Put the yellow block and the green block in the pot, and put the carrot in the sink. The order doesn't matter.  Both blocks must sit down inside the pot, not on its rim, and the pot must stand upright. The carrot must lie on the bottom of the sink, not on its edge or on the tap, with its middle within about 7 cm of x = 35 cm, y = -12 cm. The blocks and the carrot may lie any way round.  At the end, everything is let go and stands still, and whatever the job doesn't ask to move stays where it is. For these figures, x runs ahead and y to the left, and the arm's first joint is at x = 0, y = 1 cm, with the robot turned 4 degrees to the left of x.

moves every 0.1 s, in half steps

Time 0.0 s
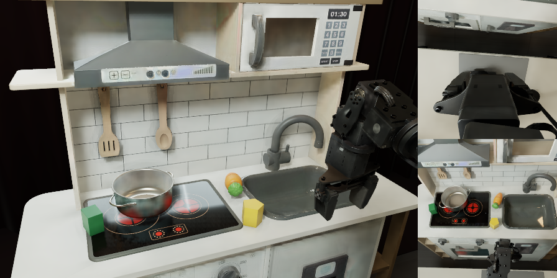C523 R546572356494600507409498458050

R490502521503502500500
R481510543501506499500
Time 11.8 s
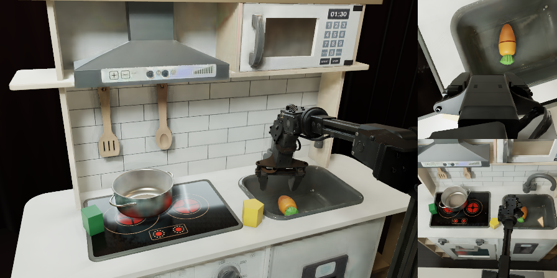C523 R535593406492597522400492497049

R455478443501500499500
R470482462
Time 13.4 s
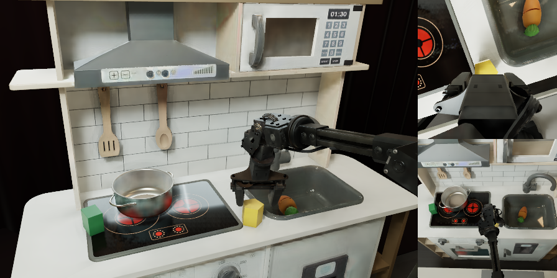C523 R523592391493598520400494497049

R499496499
R499494499
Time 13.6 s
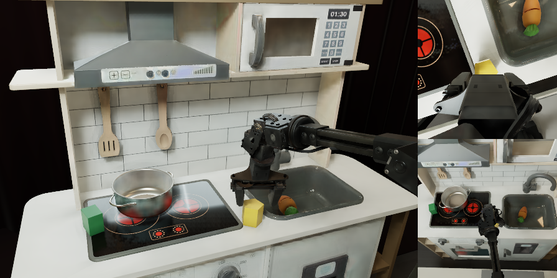C523 R523592391493598521400494497049

R499496499
R497498500
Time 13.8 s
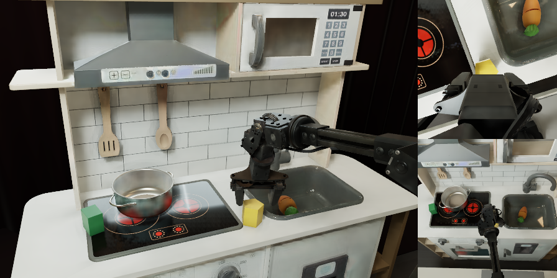C523 R523592391493597521400494497049

hold
hold
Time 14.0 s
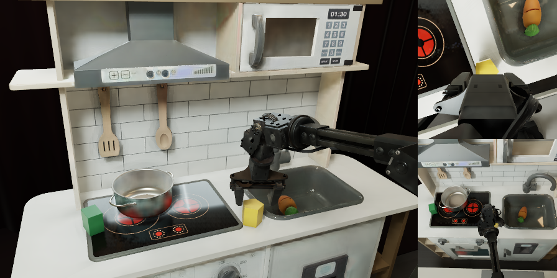C523 R523592391493597521400493497049

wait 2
R503522508
R504544515
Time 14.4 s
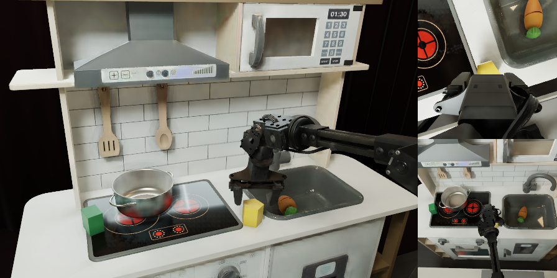C523 R522593392491597524400492496049

R506548514
R506542508
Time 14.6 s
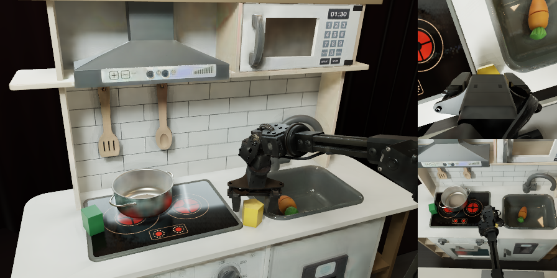C523 R522597393491597523400492495049

R506524506497502497460
R506510503497502497460
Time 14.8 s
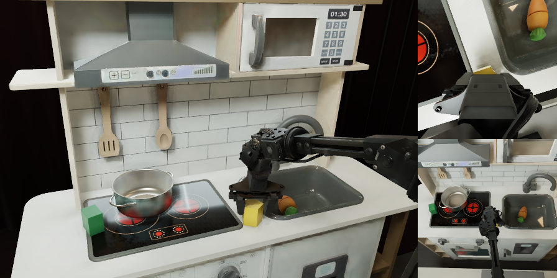C523 R523598394493597524400493496038

R504504501499502499463
R503506500497502500463
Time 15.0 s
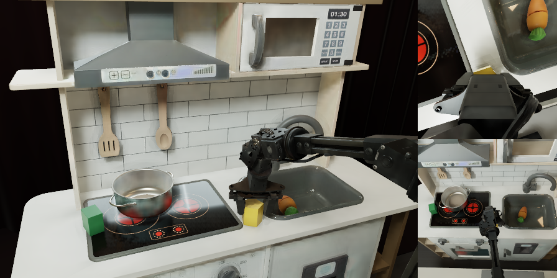C523 R523598394493597524400493496038

R500506500497502500463
R496484496497498500490
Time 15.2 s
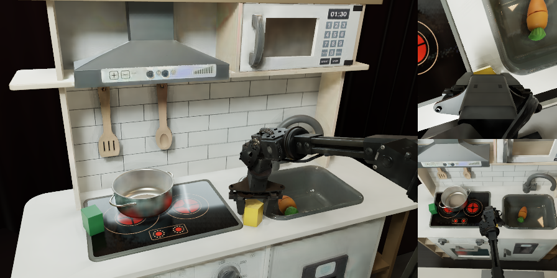C523 R523598394493597524400493496038

R490462490499496501490
R493444490
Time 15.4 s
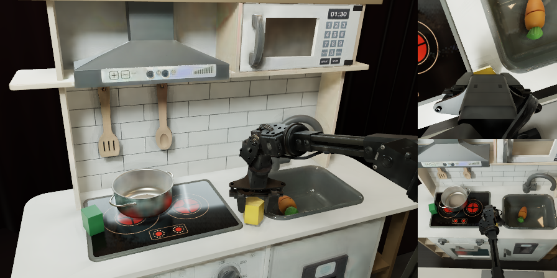C523 R523596393494597522400494497038

R496432490
R497454494
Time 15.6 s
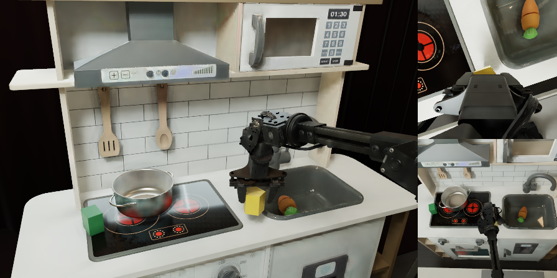C523 R523590392494597522400494498038

R496480499
R497494497
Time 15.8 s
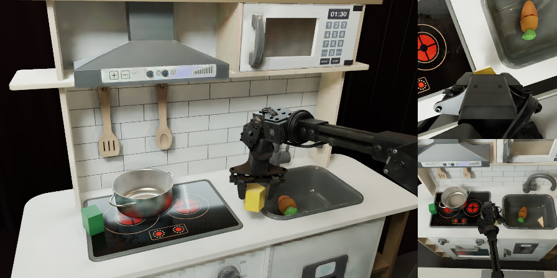C523 R523589392493597523400494498038

R497494497
R497494497
R497494497
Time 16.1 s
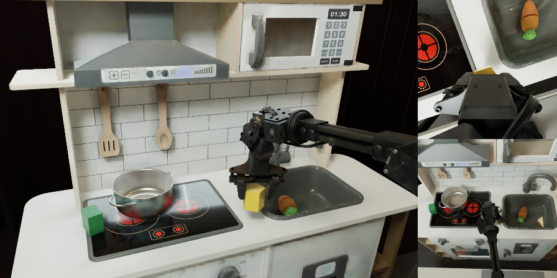C523 R523589392493597523400494497038

R499496499
hold
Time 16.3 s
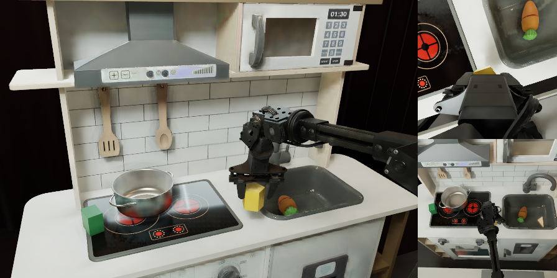C523 R523589392493597523400493497038

hold
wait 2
R492490503511502505490
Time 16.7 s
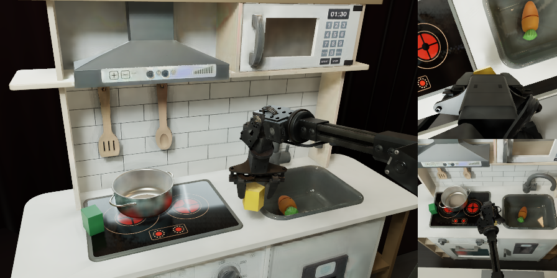C523 R522588392492597523400493496038

R480482506523504511490
R455480509527504515490
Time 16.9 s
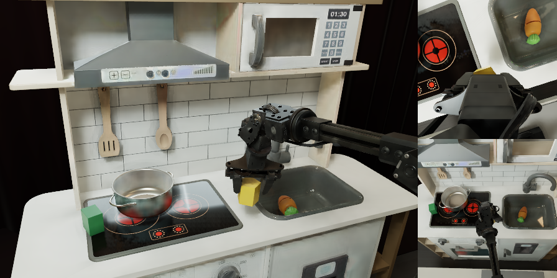C523 R519585393488594531401488497038

R437484511523504517490
R439490511517500514490
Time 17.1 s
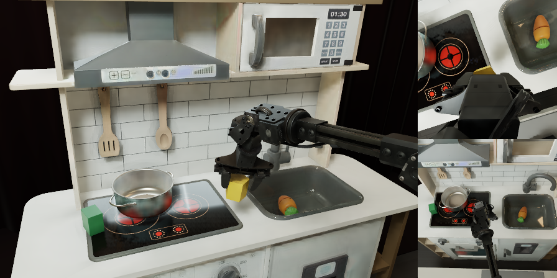C523 R514583393482591539402482497038

R438492512514500514490
R432494512510504515490
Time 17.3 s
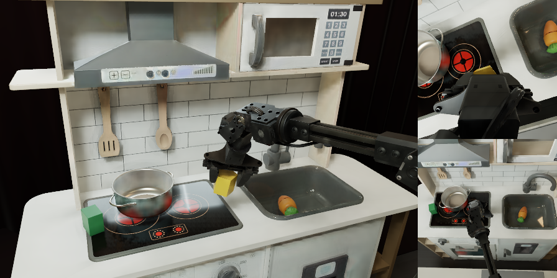C523 R508582394478587543403477497038

R424494512507504515490
R445498511506502508490
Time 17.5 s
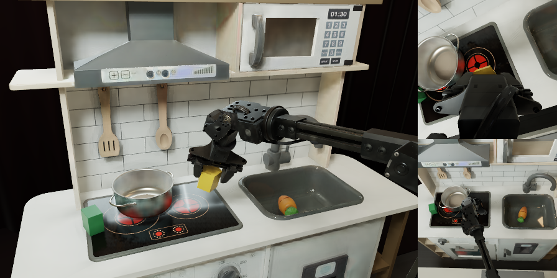C523 R501580395474585545404472498038

R445502508500502506490
R434500508493504507490
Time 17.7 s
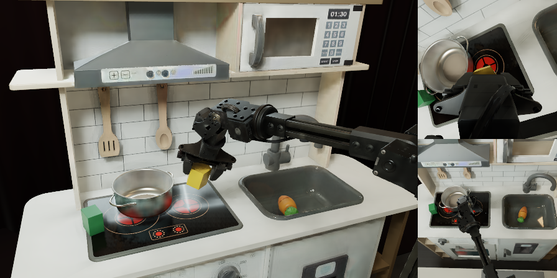C523 R496579397472584546405469498038

R425502508492504506490
R451510505493504502490
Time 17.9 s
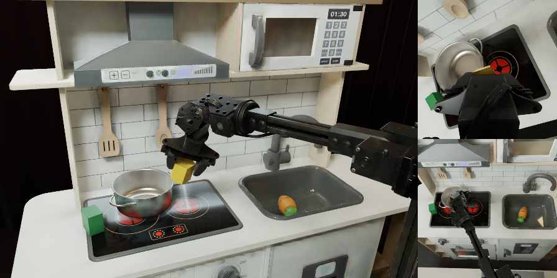C523 R489578398470584545406467499038

R451516505489502497490
R438516509484504496490
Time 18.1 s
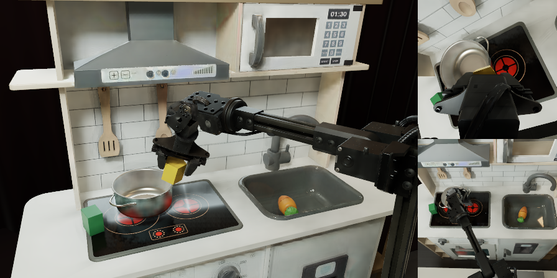C523 R484578398471586542405467501038

R424520510483506495490
R451522505489504495490
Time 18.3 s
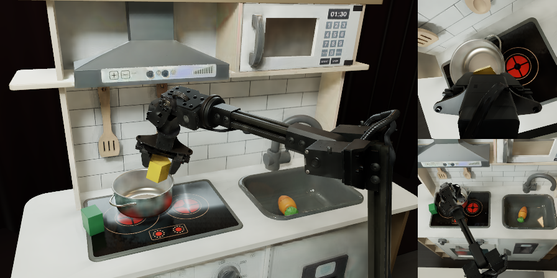C523 R478579399473588538405469503038

R458540506486502489490
R458546506480506486490
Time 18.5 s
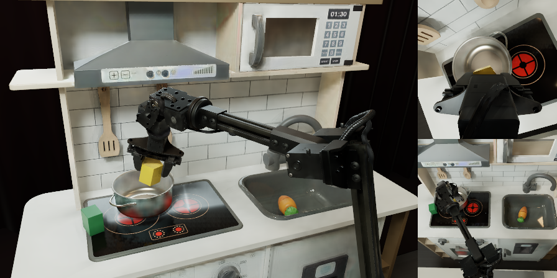C523 R474581399476591534404472505038

R463542506486504489490
R483550503487502487490
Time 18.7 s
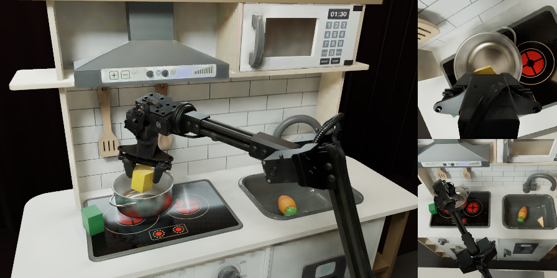C523 R471585400480593530403477507038

R494546503487502487490
R499542504488502486490
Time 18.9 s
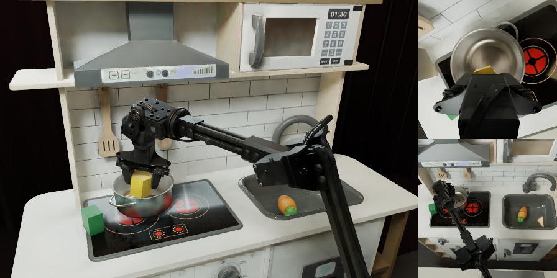C523 R470589400483595526402480508038

R500536506490502487490
R501532504491502489490
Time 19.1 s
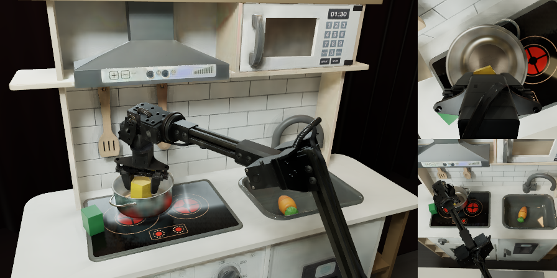C523 R470591400487596523402485509038

R501522501494502494490
R503518503494502494490
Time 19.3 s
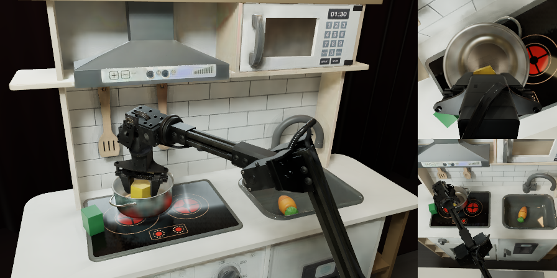C523 R470593400489597522401486510038

R504518504494502492490
R504522507493502490490
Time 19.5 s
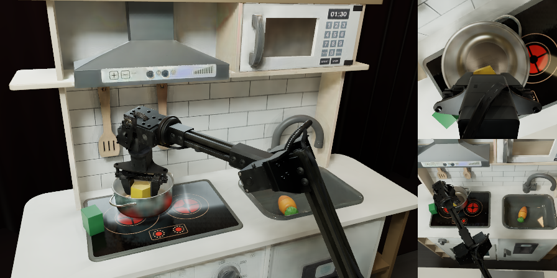C523 R470594399491598520401489510038

R504526507493502490490
R506524506493502493490
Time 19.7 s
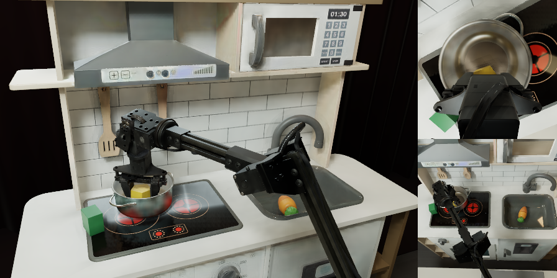C523 R470596399494598518401492510038

R506516506494502494514
R504508504497502497510
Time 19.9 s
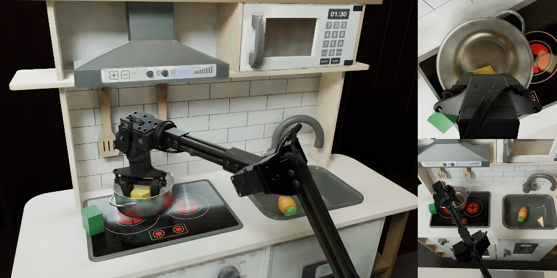C523 R470596399495599516401493510042

R501506504499500499508
R504508504
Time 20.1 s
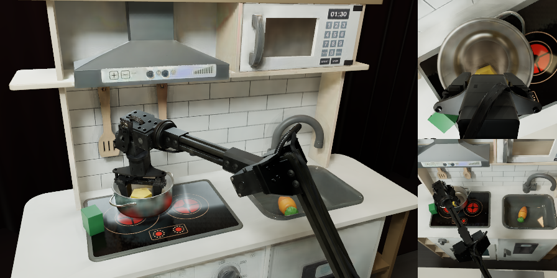C523 R469596399494598516401493510047

R504510504
R504510504
